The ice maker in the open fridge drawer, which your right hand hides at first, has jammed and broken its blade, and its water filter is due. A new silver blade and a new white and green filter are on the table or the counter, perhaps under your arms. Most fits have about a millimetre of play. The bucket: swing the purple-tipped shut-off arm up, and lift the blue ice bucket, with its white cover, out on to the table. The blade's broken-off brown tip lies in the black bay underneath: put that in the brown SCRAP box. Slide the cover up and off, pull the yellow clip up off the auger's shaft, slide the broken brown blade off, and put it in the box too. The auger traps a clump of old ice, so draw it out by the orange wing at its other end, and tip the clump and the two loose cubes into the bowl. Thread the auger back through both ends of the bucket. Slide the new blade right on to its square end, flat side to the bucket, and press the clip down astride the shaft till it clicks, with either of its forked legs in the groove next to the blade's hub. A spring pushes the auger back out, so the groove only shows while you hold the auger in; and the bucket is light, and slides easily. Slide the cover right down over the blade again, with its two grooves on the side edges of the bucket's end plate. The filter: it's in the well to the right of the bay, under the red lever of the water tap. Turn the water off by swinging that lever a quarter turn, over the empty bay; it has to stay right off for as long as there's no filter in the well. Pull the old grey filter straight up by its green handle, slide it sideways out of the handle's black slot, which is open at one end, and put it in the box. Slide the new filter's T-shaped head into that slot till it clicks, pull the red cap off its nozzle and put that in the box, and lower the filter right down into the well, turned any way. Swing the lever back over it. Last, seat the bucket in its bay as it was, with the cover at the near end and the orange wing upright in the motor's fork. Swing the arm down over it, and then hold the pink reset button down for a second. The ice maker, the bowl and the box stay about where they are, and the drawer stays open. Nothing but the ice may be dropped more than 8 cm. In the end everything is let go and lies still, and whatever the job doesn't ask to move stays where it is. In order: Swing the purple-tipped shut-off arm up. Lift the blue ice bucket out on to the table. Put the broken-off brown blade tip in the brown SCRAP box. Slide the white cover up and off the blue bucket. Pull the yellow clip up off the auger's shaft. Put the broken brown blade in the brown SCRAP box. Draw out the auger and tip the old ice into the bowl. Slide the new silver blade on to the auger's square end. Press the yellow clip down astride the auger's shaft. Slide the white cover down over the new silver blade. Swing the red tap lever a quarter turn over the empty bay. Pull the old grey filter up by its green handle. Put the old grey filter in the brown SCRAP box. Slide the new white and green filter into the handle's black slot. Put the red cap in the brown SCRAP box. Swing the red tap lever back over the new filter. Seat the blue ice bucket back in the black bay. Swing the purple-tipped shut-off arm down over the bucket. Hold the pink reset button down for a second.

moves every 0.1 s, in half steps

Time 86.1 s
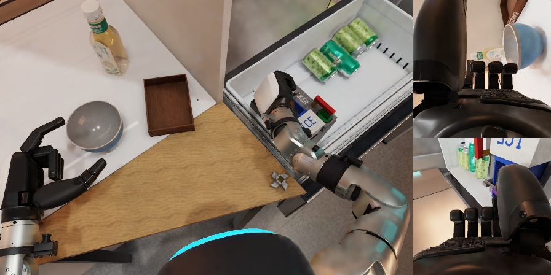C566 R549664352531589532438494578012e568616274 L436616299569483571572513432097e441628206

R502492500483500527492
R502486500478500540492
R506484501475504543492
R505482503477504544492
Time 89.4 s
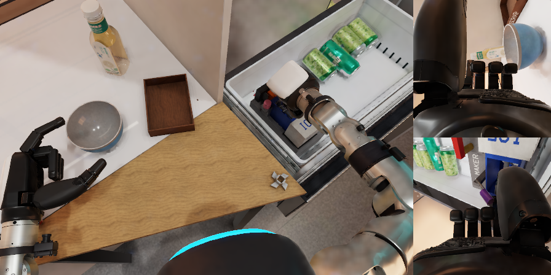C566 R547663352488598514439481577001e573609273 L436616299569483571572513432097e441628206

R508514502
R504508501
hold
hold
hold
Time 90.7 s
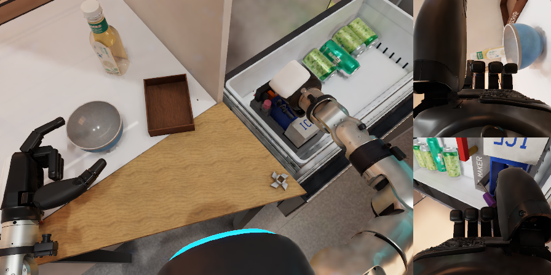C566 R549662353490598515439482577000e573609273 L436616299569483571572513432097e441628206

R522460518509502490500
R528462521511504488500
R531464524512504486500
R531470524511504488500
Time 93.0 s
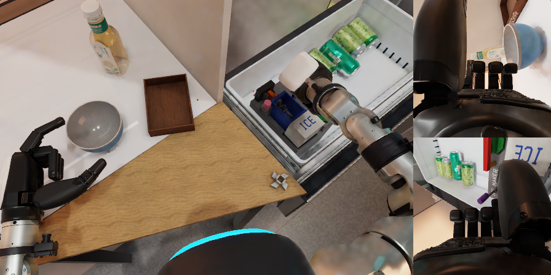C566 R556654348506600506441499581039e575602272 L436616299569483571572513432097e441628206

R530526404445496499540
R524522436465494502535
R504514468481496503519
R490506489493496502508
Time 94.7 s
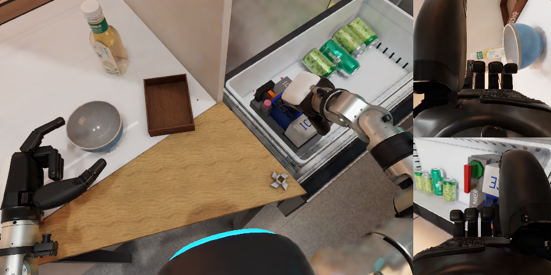C566 R558662337505599487439514578074e576601271 L436616299569483571572513432097e441628206

R508552500500500498495
R510532500
R508514502
R504504501
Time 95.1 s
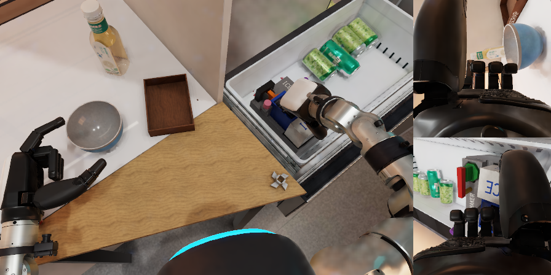C566 R559667337506599487439514578074e576604271 L436616299569483571572513432097e441628206

R504502499
R502502500500498500472
R502502500500498500472
R502502499499498498490
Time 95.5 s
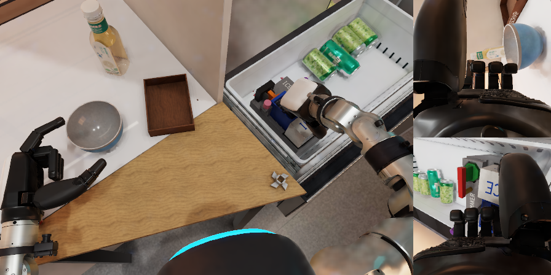C566 R559667337506599487439514578061e576604271 L436616299569483571572513432097e441628206

R500502498498500500490
R500502498498500500490
hold
hold
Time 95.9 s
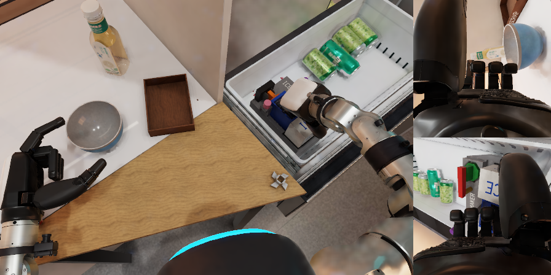C566 R559667337506599487439514578061e576603271 L436616299569483571572513432097e441628206

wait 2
R500490498
R500478500
R500460500
R501444502
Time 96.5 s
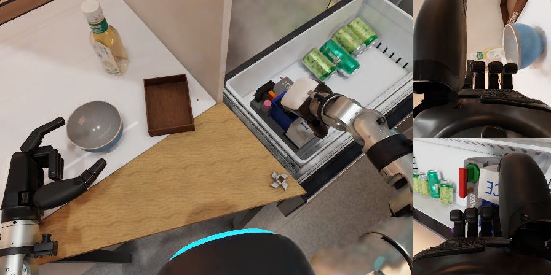C566 R560665336507598484439517578061e576602271 L436616299569483571572513432097e441628206

R499426506
R490412516509500504490
R487400519511498505490
R488400516509498504490
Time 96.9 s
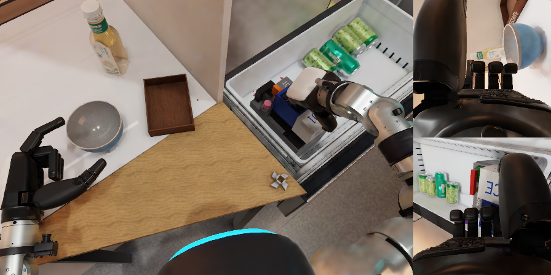C566 R560653336509598483440519578061e576597271 L436616299569483571572513432097e441628206

R494400507507500506490
R500402500507500506490
R503430503507502504490
R497458505507500506490
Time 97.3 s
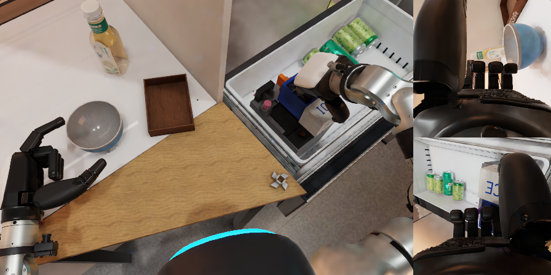C566 R561642335509598483440519577061e577593270 L436616299569483571572513432097e441628206

R491476510507500506490
R493476511507500506490
R495478513507502504490
R495478513509500504490
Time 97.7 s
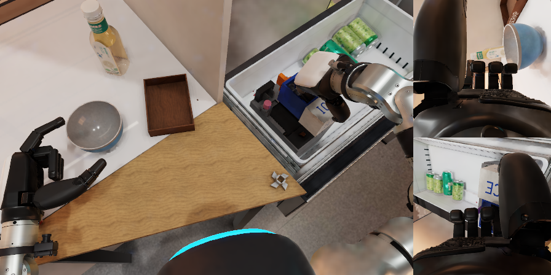C566 R561641335508598483439518577061e577593270 L436616299569483571572513432097e441628206

R493482511507500504490
R496488507505500503490
R497496503
hold
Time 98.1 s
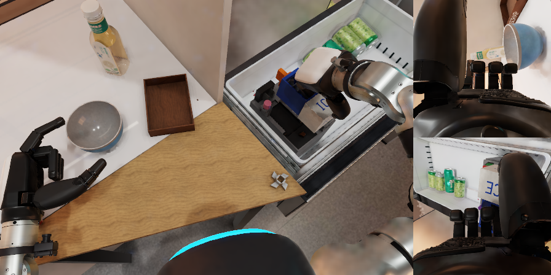C566 R560639336506599486439515578061e577592270 L436616299569483571572513432097e441628206

hold
hold
hold
R493498504501484504490
R484494508501466511490
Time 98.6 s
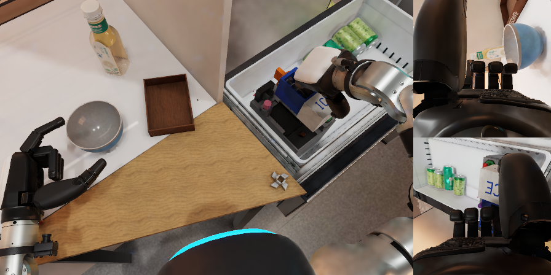C566 R559639337505599487435513575061e576592271 L436616299569483571572513432097e441628206

R480494507501454513490
R479498503501450515490
R477502492501450515490
R478504482500450516490
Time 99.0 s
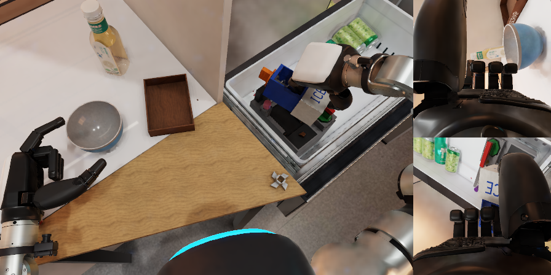C566 R555637338499600491416504554061e574592274 L436616299569483571572513432097e441628206

R480504472501450515490
R480502464501448515490
R474498463503448513490
R472496464505450512490
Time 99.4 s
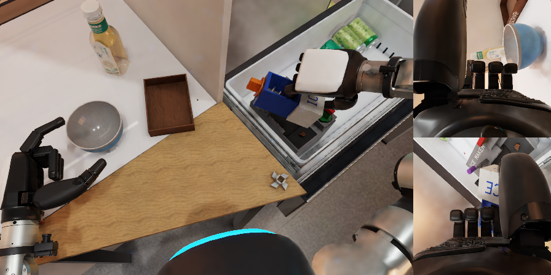C566 R551634334491599494404492527061e572589276 L436616299569483571572513432097e441628206

R458494469508452510490
R445488474510452509490
R429484470512448503490
R425484463513448499490
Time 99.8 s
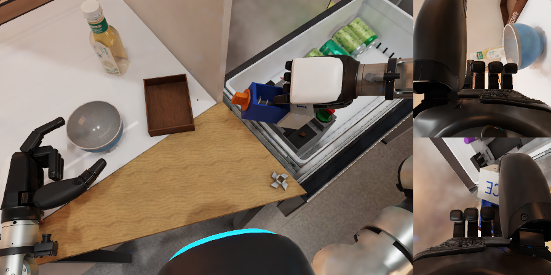C566 R543631329488599499401488499061e572588275 L436616299569483571572513432097e441628206

R422490448509450490490e505480489
R417492436505450487490e502478492
R411502433498458485490
R407518434492464482490
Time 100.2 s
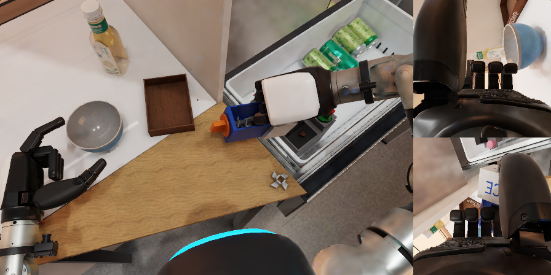C566 R530630321498600502404499473061e572585275 L436616299569483571572513432097e441628206

R411522451494472476490
R410522465494476474490
R435538478494484482490
R469558482492494490490
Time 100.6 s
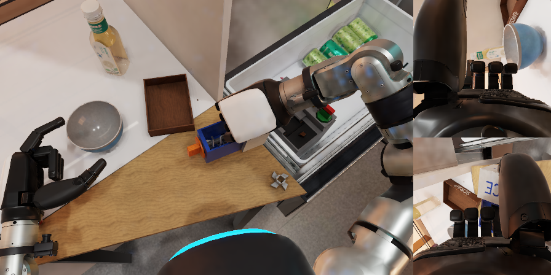C566 R518634316511599502409511460061e566586281 L436616299569483571572513432097e441628206

R496546493495500495490
R491522496e500498500
R489504495e498492500
R493506494
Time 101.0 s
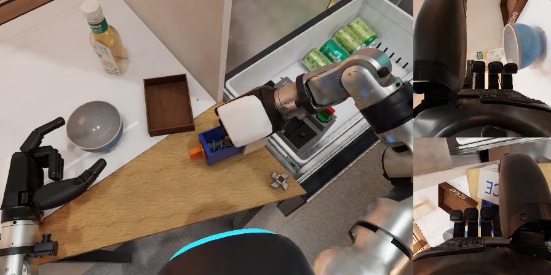C566 R518638316513599502409513461061e567586281 L436616299569483571572513432097e441628206

R494508492
R492504492
R493504494
R497502497
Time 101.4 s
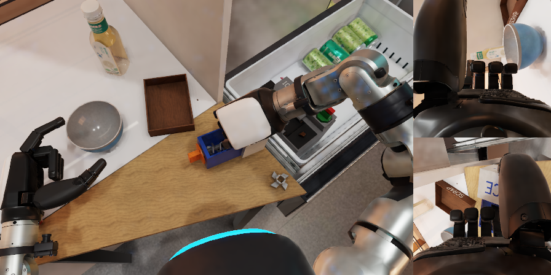C566 R517638315513599500409512460061e567587281 L436616299569483571572513432097e441628206

hold
hold
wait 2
R500506500
R500512500
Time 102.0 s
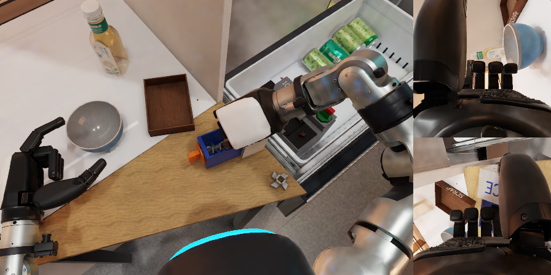C566 R517639315512599500409511460061e567587281 L436616299569483571572513432097e441628206

R500516500
R506518499502500500490
R506514501
R504506501
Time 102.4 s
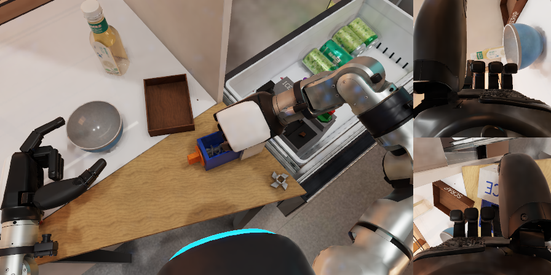C566 R517641315511599500409510460061e568588280 L436616299569483571572513432097e441628206

R503504503502500499519
R504504501500500498519
R504504501500500498509
R511508497499500496505
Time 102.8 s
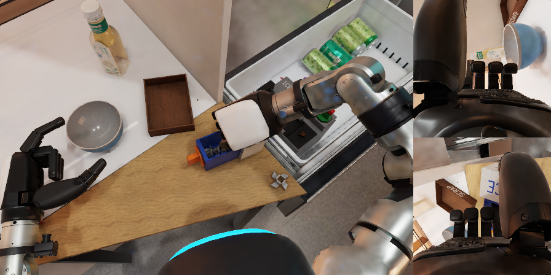C566 R516640315509600501409509460065e568588280 L436616299569483571572513432097e441628206

R511508497499500496505
R509508498499500496505
R505506497499500498505
R504504499499500498505
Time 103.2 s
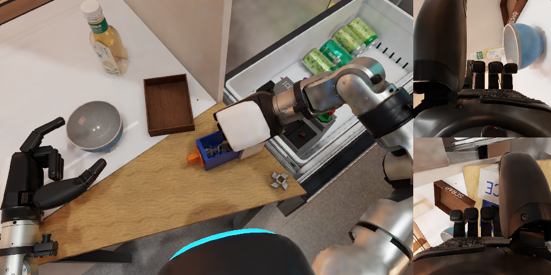C566 R517641315511599501409510460065e568588280 L436616299569483571572513432097e441628206

R502502499500500498505
hold
hold
hold
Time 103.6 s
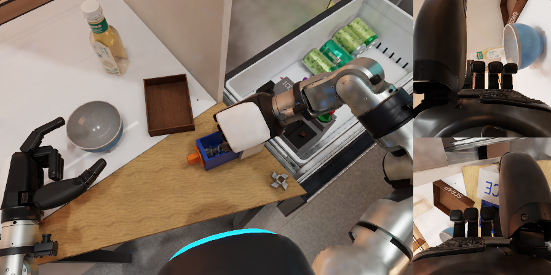C566 R517641315511599501409511459066e568588280 L436616299569483571572513432097e441628206

hold
R502468500
R500438500
R510432525504516499494
